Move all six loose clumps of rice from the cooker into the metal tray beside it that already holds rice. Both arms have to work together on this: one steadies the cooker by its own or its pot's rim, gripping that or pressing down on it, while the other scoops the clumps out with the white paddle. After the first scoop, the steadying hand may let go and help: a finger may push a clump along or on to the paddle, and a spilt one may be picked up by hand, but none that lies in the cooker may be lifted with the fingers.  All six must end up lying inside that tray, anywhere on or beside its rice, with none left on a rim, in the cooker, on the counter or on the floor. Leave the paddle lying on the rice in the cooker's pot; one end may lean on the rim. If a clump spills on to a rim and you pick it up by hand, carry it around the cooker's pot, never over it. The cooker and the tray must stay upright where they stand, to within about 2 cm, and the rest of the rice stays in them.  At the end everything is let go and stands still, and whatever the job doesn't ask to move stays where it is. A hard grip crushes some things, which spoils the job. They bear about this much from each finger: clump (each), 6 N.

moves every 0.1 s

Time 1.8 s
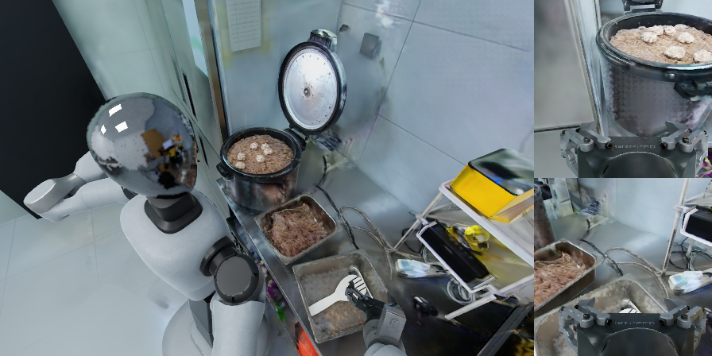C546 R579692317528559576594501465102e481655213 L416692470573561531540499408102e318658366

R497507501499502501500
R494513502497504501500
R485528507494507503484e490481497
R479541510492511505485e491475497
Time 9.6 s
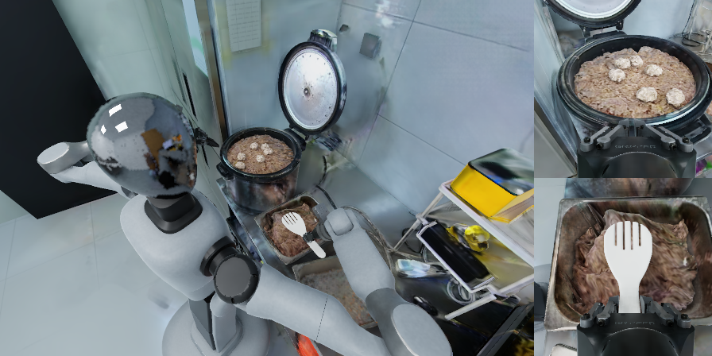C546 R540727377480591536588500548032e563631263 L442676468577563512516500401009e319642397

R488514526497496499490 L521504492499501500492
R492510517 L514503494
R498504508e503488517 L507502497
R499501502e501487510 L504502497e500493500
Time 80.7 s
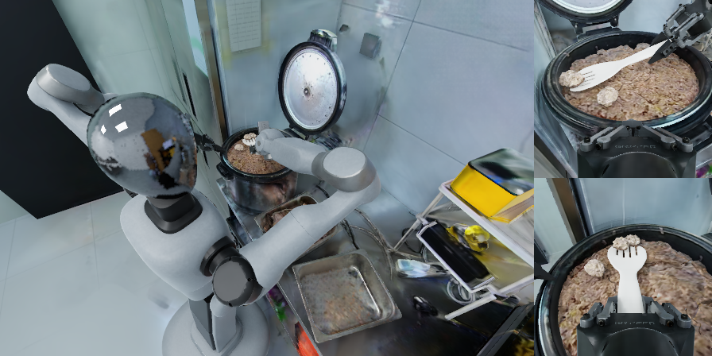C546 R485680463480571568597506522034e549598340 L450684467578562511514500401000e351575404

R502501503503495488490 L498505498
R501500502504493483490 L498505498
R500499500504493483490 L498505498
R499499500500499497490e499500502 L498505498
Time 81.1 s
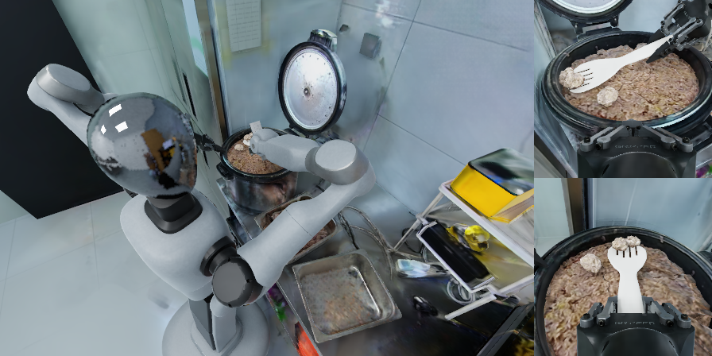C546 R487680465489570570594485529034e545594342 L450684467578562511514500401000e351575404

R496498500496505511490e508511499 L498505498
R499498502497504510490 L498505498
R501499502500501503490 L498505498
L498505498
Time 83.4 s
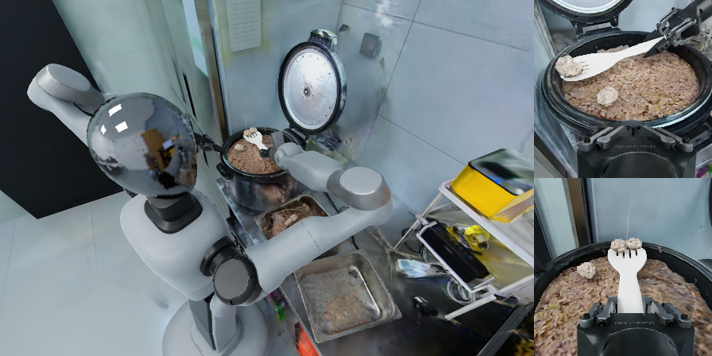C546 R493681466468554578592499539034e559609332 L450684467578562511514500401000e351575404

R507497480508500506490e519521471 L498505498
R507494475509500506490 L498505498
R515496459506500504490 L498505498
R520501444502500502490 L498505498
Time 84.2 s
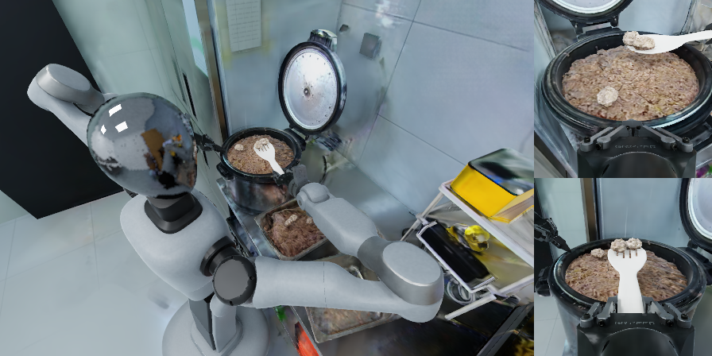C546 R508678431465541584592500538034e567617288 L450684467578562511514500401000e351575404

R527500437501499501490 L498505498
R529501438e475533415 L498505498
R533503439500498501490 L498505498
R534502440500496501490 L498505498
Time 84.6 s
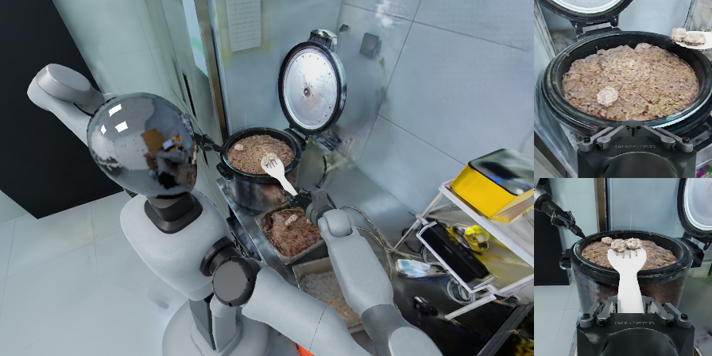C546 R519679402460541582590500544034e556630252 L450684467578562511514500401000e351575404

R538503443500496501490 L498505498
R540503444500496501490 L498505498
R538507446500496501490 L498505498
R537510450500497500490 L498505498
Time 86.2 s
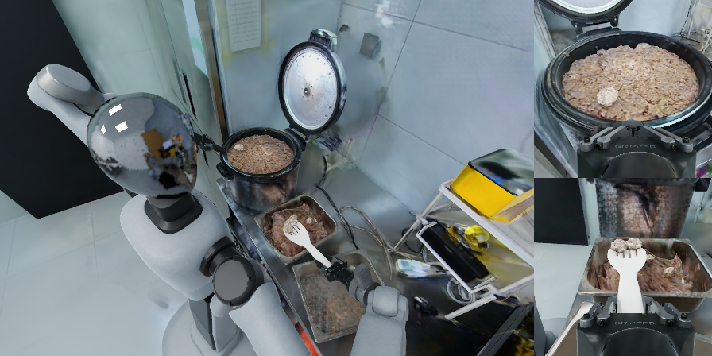C546 R546718352455553572585500553034e534647228 L450684467578562511514500401000e351575404

L498505498
L498505498
L498505498
L498505498
L498505498
L498505498
L498505498
R502501502496498498490 L498505498
R503503504494497496490 L498505498
R504504510490494491490 L498505498
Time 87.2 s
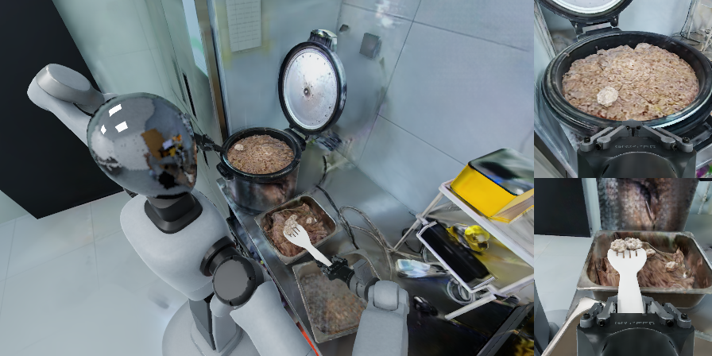C546 R547721352455561566583501555034e537645231 L450684467578562511514500401000e351575404

R504507513485493489490 L498505498
R503496518485491487490 L498505498
R502490519485490487490 L498505498
R501479520486489486490 L498505498
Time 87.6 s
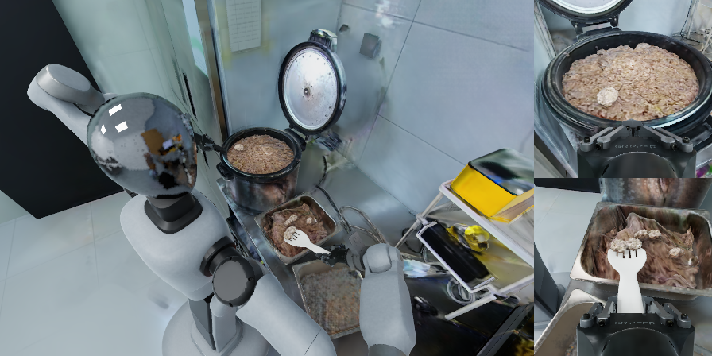C546 R549720358461581544577502564034e550636242 L450684467578562511514500401000e351575404

R501473519486489486490 L498505498
R503471514488490486490 L498505498
R506473508488491486490 L498505498
R506473502491494489490 L498505498
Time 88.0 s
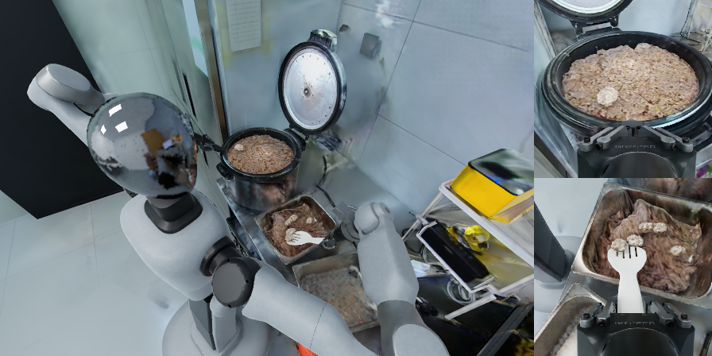C546 R551710362473593523568502573034e558625256 L450684467578562511514500401000e351575404

R506471501495496492490 L498505498
R505473498498498495490 L498505498
R504475498499499497490 L498505498
R502474499503501502490e493492492 L498505498
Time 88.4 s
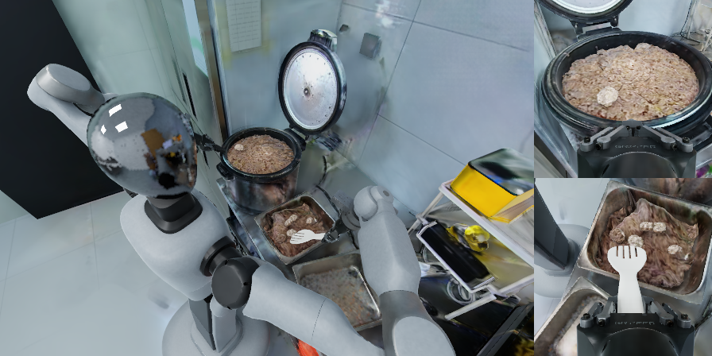C546 R552701361477596519566501575034e558621258 L450684467578562511514500401000e351575404

R501472501506502506490e491497486 L498505498
R506468504509503509490 L498505498
R508465509511503511490 L498505498
R514465518512502512490 L498505498
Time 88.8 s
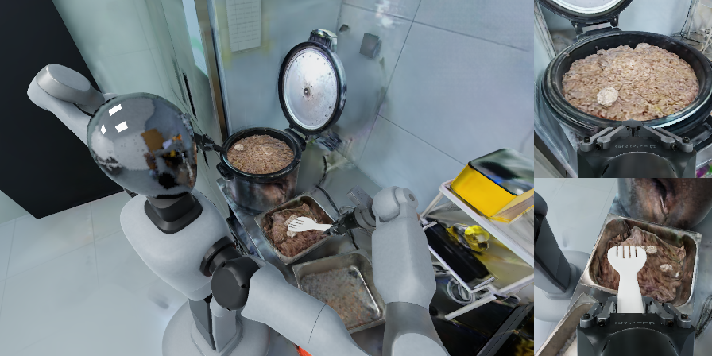C546 R552687364464587532568501573034e556621254 L450684467578562511514500401000e351575404

R516467524513501513490 L498505498
R517470527513501513490 L498505498
R516471528512500513490e507488518 L498505498
R510475532511500511490e509485523 L498505498
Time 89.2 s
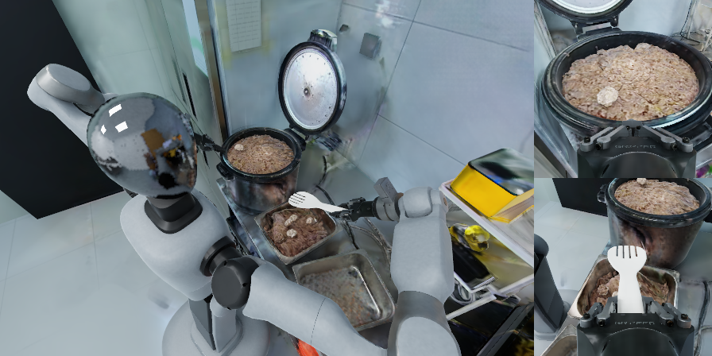C546 R557673376448571547568501574034e558619259 L450684467578562511514500401000e351575404

R506480534509500510490 L498505498
R492486539506498507490 L498505498
R484491544503498504490 L498505498
R471494548501496501490 L498505498
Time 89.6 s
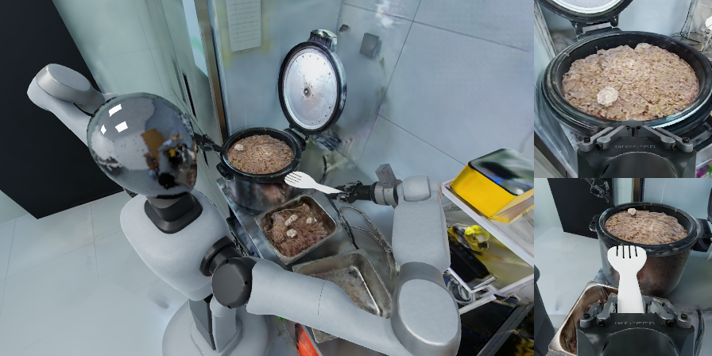C546 R554668390441562552566501575034e562614270 L450684467578562511514500401000e351575404

R466499550499495498490 L498505498
R461499552498495498490 L498505498
R461499552498495498490 L498505498
R462500552499495498490 L498505498
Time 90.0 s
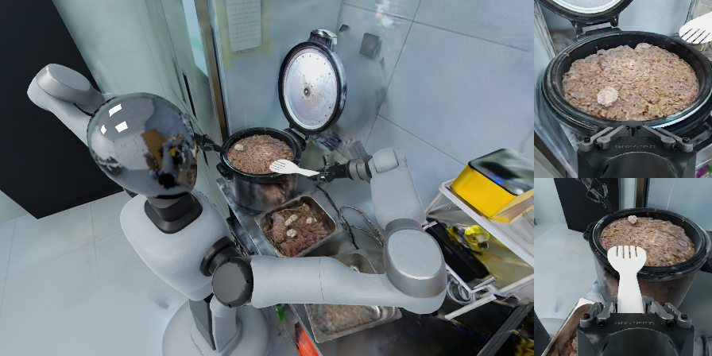C546 R539667411439564547562501578034e565608289 L450684467578562511514500401000e351575404

R462499552499495498490 L498505498
R462499552498495498490 L498505498
R462499554499496498490 L498505498
R464499552499496497490 L498505498
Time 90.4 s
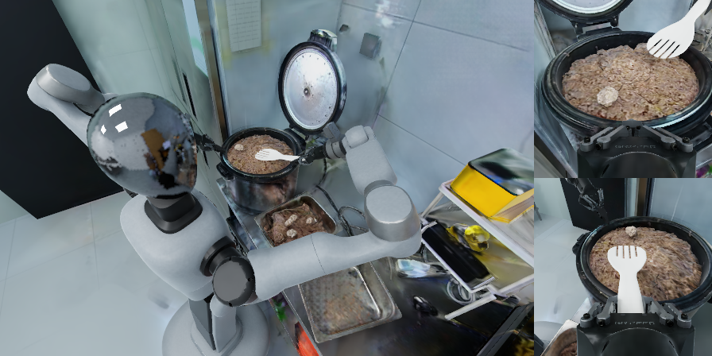C546 R522668435438567541556501583034e562604315 L450684467578562511514500401000e351575404

R465500548499496497490 L498505498
R472499537499498498490e489503540 L498505498
R479501527499500498490e491505528 L498505498
R489501516 L498505498
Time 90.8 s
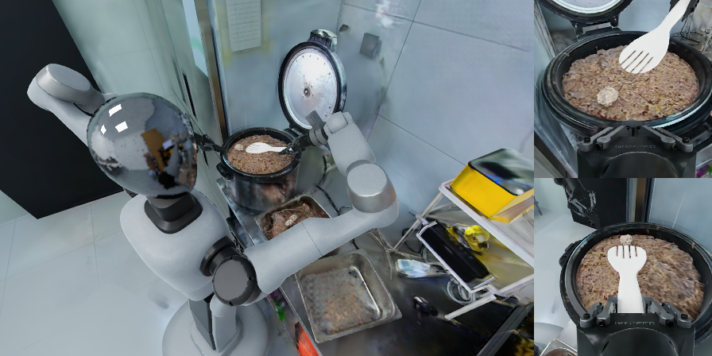C546 R512668449439569539554501584034e558604330 L450684467578562511514500401000e351575404

R492500509499499499490 L498505498
R498500504 L498505498
R499500502 L498505498
L498505498
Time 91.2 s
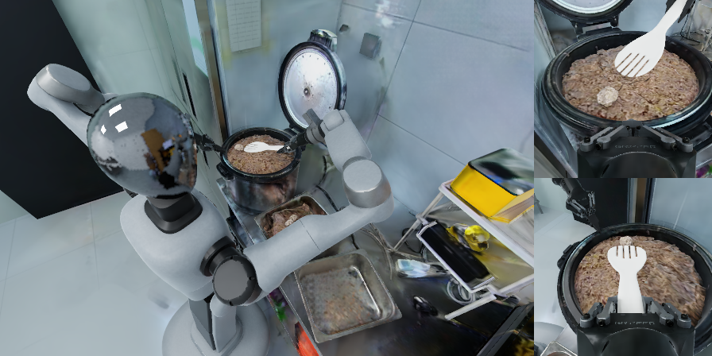C546 R510668450440570538554501584034e556604333 L450684467578562511514500401000e351575404

L498505498
L498505498
L498505498
L498505498
L498505498
R499503501 L498505498
R498506501 L498505498
R496514502501501500490 L498505498
R493519502 L498505498
R493519500 L498505498
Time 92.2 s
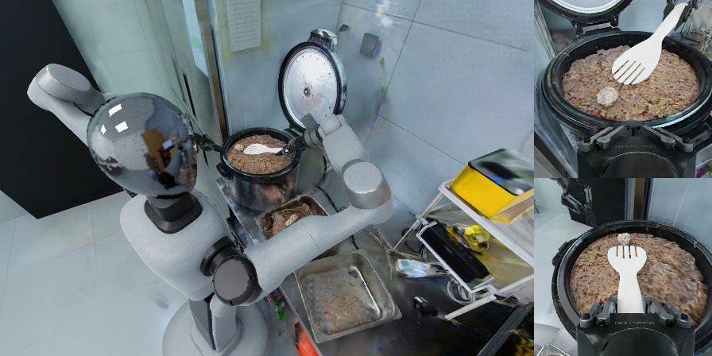C546 R509673452440570539555500583034e557606333 L450684467578562511514500401000e351575404

R495515500501499500490 L498505498
R494509502 L498505498
R493505502 L498505498
R488502506 L498505498
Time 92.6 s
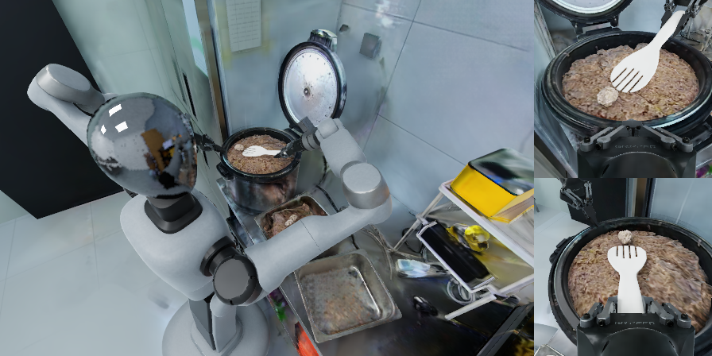C546 R507677452440570539554500584034e557608334 L450684467578562511514500401000e351575404

R482501510 L498505498
R479500512 L498505498
R480499512e497508512 L498505498
R486499509e499508508 L498505498
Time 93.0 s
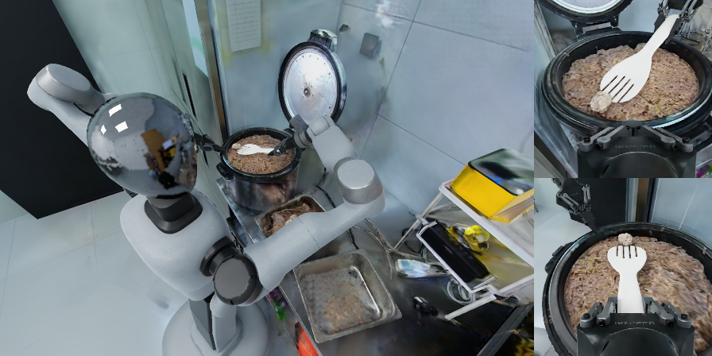C546 R500677457440570539554500584034e555609339 L450684467578562511514500401000e351575404

R490499506 L498505498
R496500503 L498505498
R498499501 L498505498
L498505498
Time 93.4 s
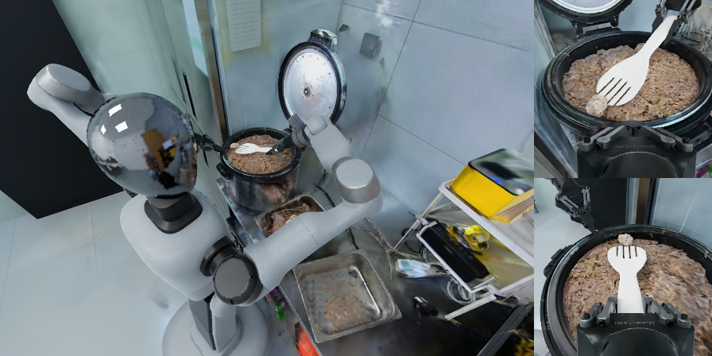C546 R498677458440570539554500584034e555610340 L450684467578562511514500401000e351575404

L498505498
L498505498
L498505498
L498505498
L498505498
R498501501499501500490 L498505498
R497503501498501501490 L498505498
R496503501497501502490 L498505498
R497504502497501502490 L498505498
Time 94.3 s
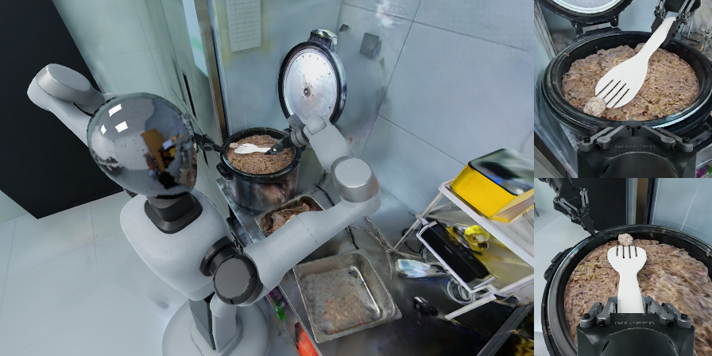C546 R497677458439570538556503583034e555610341 L450684467578562511514500401000e351575404

R497503502498501501490 L498505498
R496502502497501501490 L498505498
R497501502497501502490 L498505498
R497501503 L498505498
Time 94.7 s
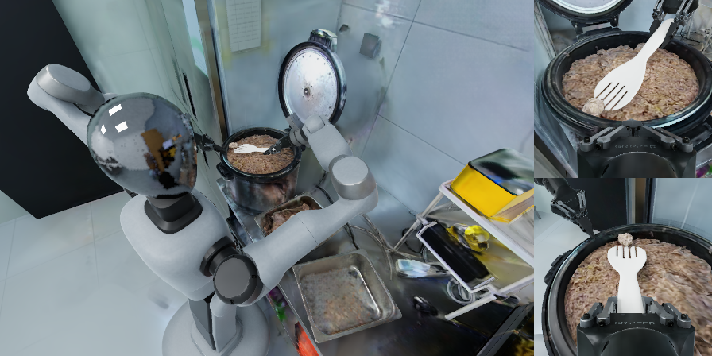C546 R496678459439570537557507582034e554611343 L450684467578562511514500401000e351575404

R496501503 L498505498
R494501503 L498505498
R500500500 L498505498
R500500500 L498505498
L498505498
L498505498
R497499500494503504490 L498505498
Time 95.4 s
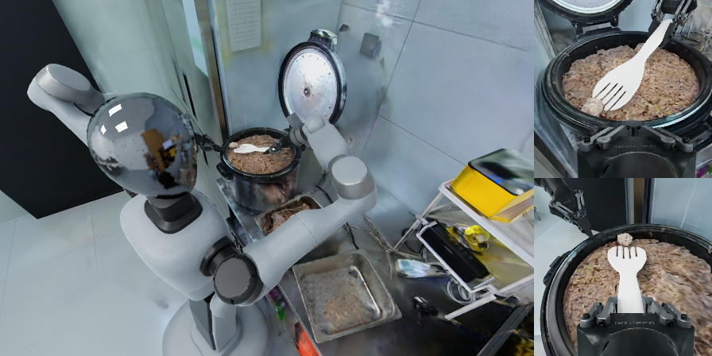C546 R495678460438570536558509581034e553611344 L450684467578562511514500401000e351575404

R496498500487506508490 L498505498
R497500502498501501490 L498505498
R498503504511495493490 L498505498
R497502500514492491490 L498505498
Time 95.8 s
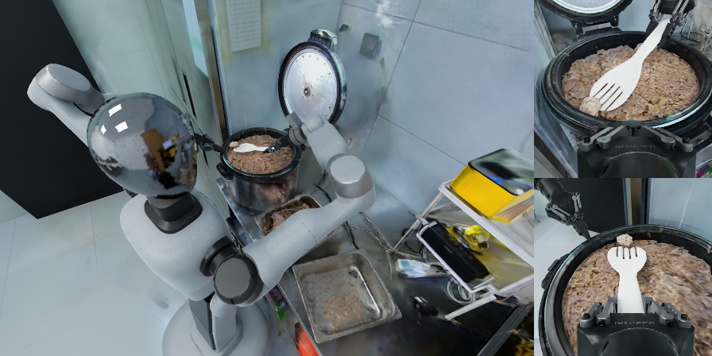C546 R495678461439570537557506582034e553611345 L450684467578562511514500401000e351575404

R498499499514492491490 L498505498
R498498499502499498490 L498505498
R497498497489505505490 L498505498
R499498500491504504490 L498505498
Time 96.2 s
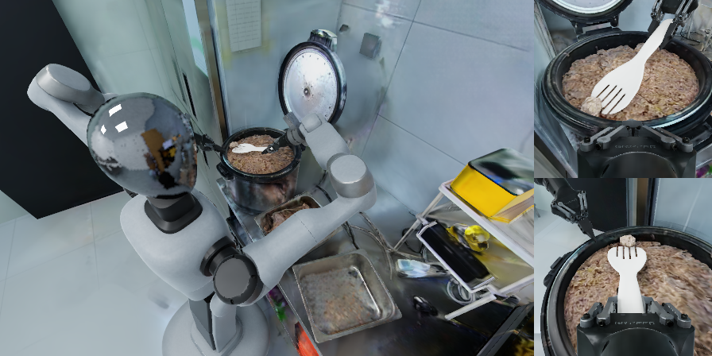C546 R493677460439571536556506582034e553610345 L450684467578562511514500401000e351575404

R502500503 L498505498
R502501501 L498505498
R501502500 L498505498
L498505498
L498505498
L498505498
L498505498
L498505498
L498505498
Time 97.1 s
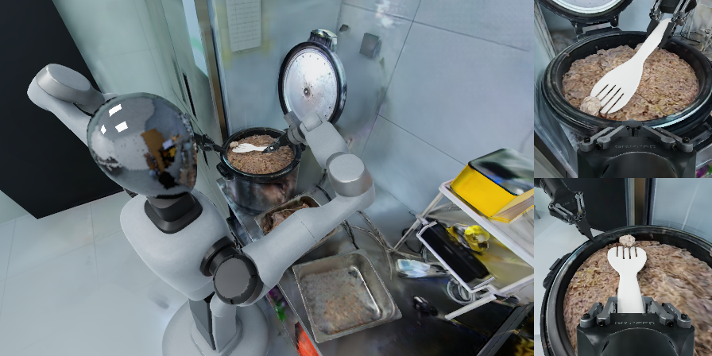C546 R494678461439571536557507582034e552610345 L450684467578562511514500401000e351575404

L498505498
L498505498
R499503501501500502490 L498505498
R497506502502500503490 L498505498
R495508503503500504490 L498505498
R493509503504500505490 L498505498
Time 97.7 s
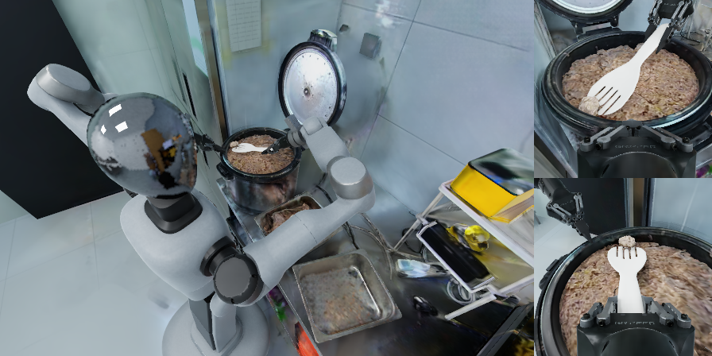C546 R493680462437568538557507582034e553613345 L450684467578562511514500401000e351575404

R493508502503499505490 L498505498
R494506501502499504490 L498505498
R497502501502500503490 L498505498
R500501499e506512496 L498505498
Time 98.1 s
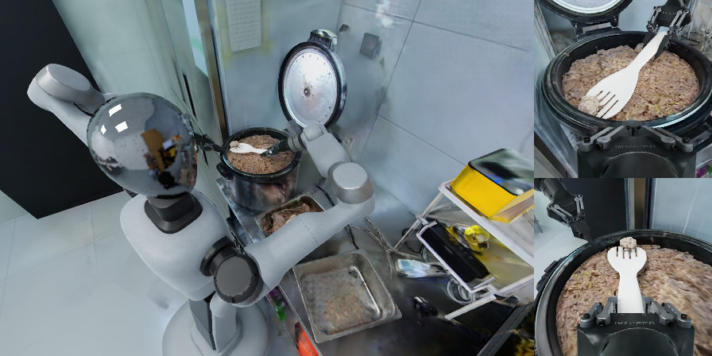C546 R491683462434563540557507582034e556618344 L450684467578562511514500401000e351575404

R503497498505499503490e511516489 L498505498
R503493497510498505490 L498505498
R507493495511499508490 L498505498
R509493493510499510490 L498505498
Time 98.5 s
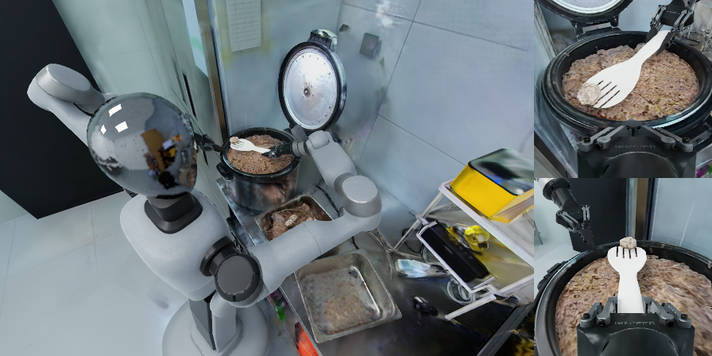C546 R494680461428552546555501584034e561625338 L450684467578562511514500401000e351575404

R518495486508501509490 L498505498
R524495479506503509490 L498505498
R536495466504506506490 L498505498
R544497456502509503490 L498505498
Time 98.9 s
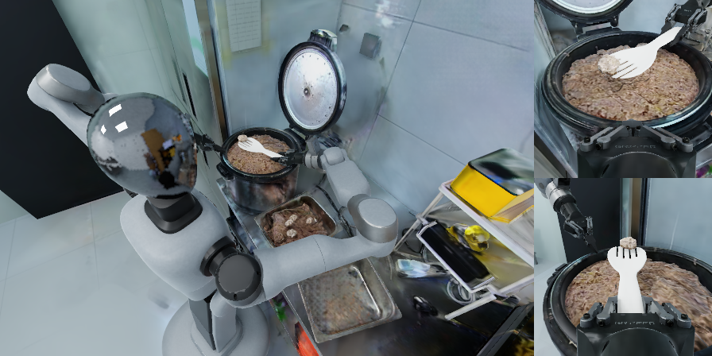C546 R506679451427541555560501580034e567630322 L450684467578562511514500401000e351575404

R548496451502510501490 L498505498
R546495451502509501490 L498505498
R543496450501509501490 L498505498
R541497448501509501490 L498505498
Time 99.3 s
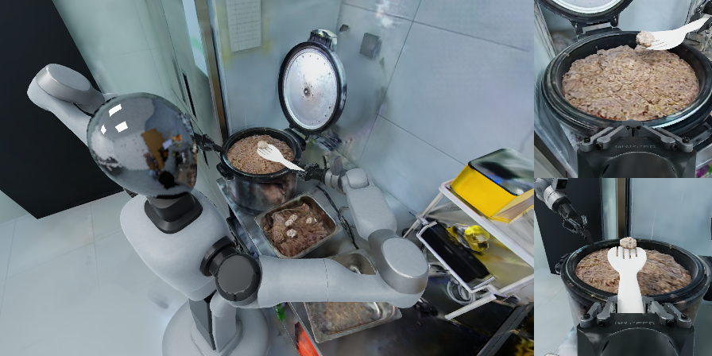C546 R525678431435539565571501571034e570631294 L450684467578562511514500401000e351575404

R535499443501508501490 L498505498
R530500440501508500490 L498505498
R525501438501507500490 L498505498
R522501435500507500490 L498505498
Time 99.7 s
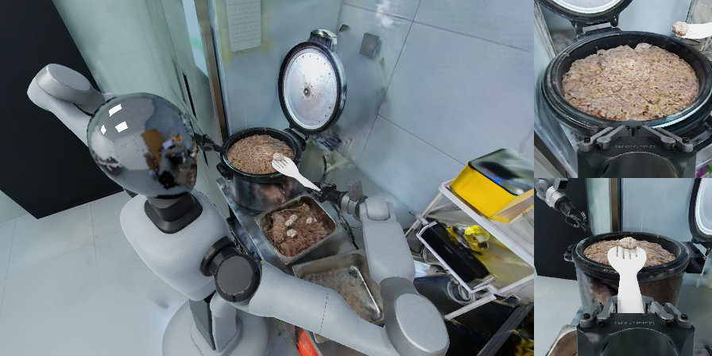C546 R537679410441538572577501563034e565633269 L450684467578562511514500401000e351575404

R521502435500508500490 L498505498
R521501436501508500490 L498505498
R520508441500506500490 L498505498
R520514446499505499490 L498505498
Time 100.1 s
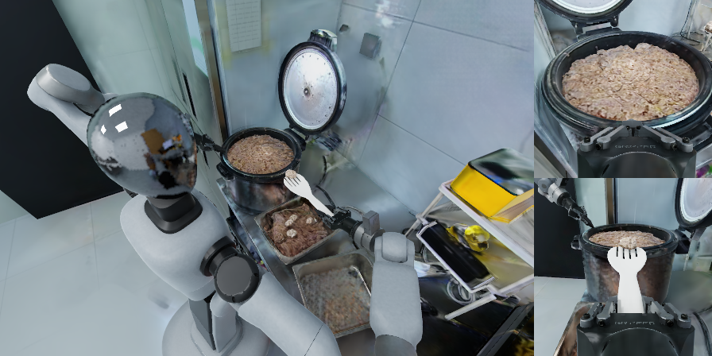C546 R547683381450539577584501554034e550638243 L450684467578562511514500401000e351575404

R520525455498503498490 L498505498
R520533463498502498490 L498505498
R520541467496501498490 L498505498
R520544468495500498490 L498505498
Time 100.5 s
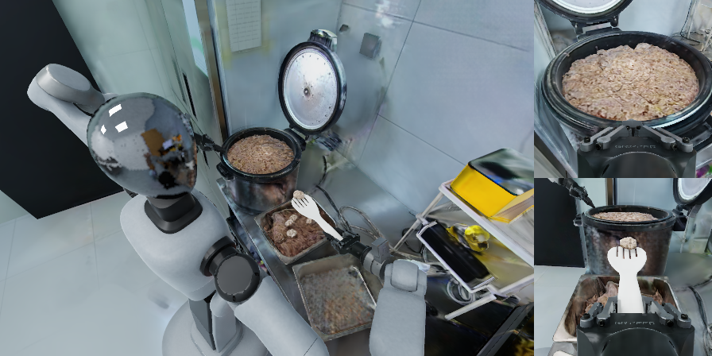C546 R555697366452544576585500553034e544640236 L450684467578562511514500401000e351575404

R520544470495500497490 L498505498
R521545470495500497490 L498505498
R517539474496500498490 L498505498
R515534478497500498490 L498505498
